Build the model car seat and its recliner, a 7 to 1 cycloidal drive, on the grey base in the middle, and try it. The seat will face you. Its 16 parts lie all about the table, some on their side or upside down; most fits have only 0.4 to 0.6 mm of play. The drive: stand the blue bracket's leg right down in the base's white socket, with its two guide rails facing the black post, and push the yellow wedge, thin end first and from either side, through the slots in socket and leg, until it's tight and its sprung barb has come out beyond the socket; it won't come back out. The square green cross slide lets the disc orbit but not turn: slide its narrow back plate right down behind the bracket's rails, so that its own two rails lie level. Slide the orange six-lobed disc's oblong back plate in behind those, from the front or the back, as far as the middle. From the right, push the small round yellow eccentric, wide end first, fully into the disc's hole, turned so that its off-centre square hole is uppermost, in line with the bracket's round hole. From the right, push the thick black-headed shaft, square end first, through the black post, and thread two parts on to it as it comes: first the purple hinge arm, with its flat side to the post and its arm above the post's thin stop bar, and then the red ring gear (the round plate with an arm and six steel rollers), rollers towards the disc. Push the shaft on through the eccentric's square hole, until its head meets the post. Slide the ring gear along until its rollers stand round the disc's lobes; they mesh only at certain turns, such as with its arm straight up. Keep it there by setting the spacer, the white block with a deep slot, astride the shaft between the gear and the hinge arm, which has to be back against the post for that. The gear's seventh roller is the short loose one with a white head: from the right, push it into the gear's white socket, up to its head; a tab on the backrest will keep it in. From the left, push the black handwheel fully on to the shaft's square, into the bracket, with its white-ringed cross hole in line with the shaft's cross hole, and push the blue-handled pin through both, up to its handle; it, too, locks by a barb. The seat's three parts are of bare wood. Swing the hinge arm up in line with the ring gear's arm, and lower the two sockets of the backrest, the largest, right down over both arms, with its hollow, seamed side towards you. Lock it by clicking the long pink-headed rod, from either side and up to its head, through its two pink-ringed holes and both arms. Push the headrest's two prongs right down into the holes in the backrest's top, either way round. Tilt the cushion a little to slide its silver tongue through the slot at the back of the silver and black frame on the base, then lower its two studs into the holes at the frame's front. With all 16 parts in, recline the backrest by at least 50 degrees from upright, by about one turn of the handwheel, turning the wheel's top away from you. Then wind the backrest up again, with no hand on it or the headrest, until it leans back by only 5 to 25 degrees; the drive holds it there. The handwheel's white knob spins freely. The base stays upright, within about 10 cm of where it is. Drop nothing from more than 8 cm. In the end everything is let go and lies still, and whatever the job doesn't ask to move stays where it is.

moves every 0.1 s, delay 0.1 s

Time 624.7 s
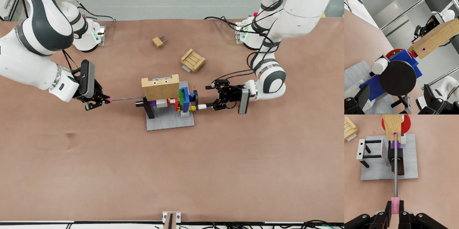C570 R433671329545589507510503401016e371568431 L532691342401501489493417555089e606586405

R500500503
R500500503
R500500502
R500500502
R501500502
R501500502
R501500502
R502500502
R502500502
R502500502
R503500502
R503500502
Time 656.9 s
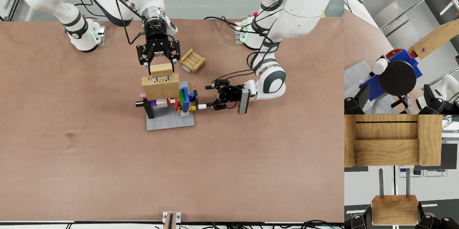C570 R492625330515504401599500515068e386569441 L532691342401501488493417555089e606586405

R495495497
R495495497
R495495497
R495495497
R496495498
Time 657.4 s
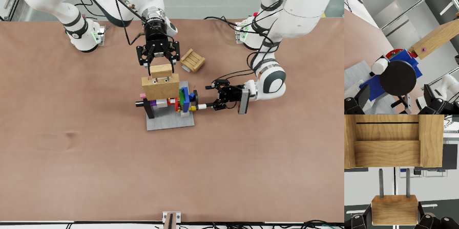C570 R491625329515504401599500515068e386569440 L532691342401501488493417555089e606586405

R497496500
R499496502
R500497502
R500498502
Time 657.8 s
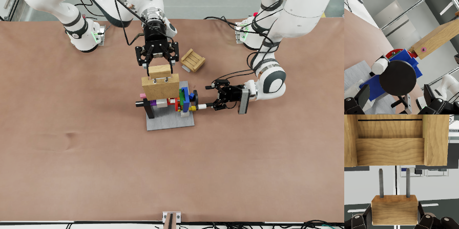C570 R491625329514503401599500514068e386569440 L532691342401501488493417555089e606586405

R499498501
R499499500
R498499500
hold
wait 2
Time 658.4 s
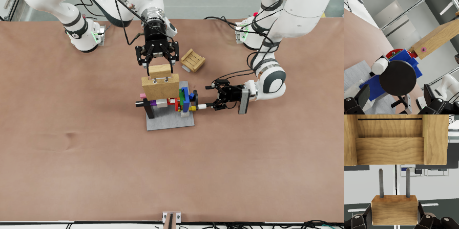C570 R491624329514503401599500514068e386569440 L532691342401501488493417555089e606586405

hold
hold
hold
hold
hold
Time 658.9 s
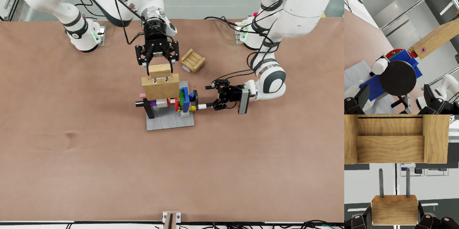C570 R491624329514502401599501514068e386569440 L532691342401501488493417555089e606586405

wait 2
R499501502
R498502502
R498502502
R497503503
R497503503
R497504503
R497503503
R497503503
R497503502
R498503502
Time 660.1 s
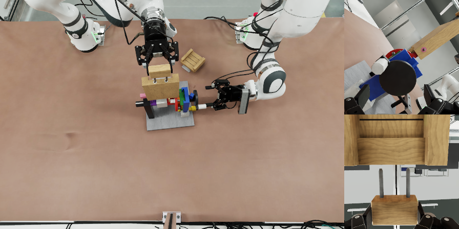C570 R490625329514503401599501514068e385569440 L532691342401501488493417555089e606586405

R498503502
R498502502
R498502502
R498502502
R498502502
R498501502
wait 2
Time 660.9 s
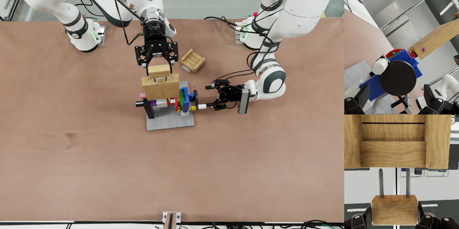C570 R490625329514503401599502514068e385569441 L532691342401501488493417555089e606586405

hold
hold
hold
hold
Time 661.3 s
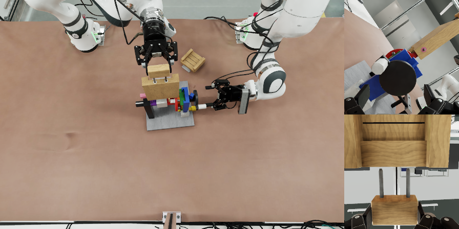C570 R490625330514503401599501514068e385568441 L532691342401501488493417555089e606586405

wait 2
R501501500
R501502500
R501502500
R501503500
R501503500
R501503500
R501503499
R501504499
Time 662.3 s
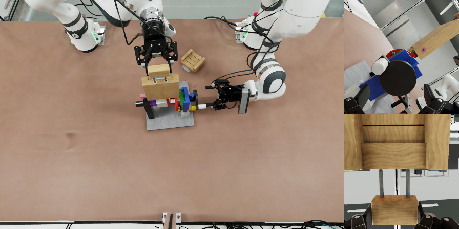C570 R489626330514503401599500514068e385568441 L532691342401501488493417555089e606586405

R502504499
R502505499
R502505499
R502505499
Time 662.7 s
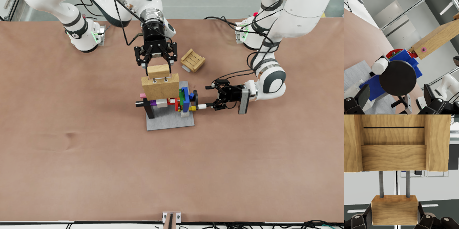C570 R489627330514503401599500514068e385568441 L532691342401501488493417555089e606586405

R502504498
R502503498
R502503498
R502503498
R503503498
R503503498
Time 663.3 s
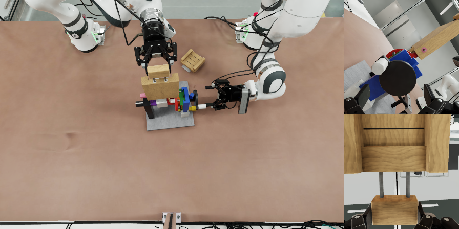C570 R489627330514503401599500514068e385568441 L532691342401501488493417555089e606586405

R503503497
R502503497
R502503497
R502503498
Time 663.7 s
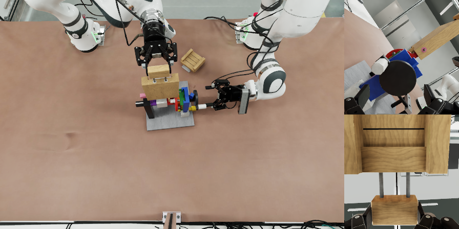C570 R489627330514502401599501514068e386569441 L532691342401501488493417555089e606586405

R502502498
R502499498
R502497498
R502497498
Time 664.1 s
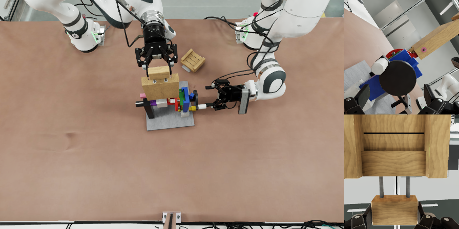C570 R489628330514503401599501514068e386569440 L532691342401501488493417555089e606586405

R501497499
R501498499
hold
hold
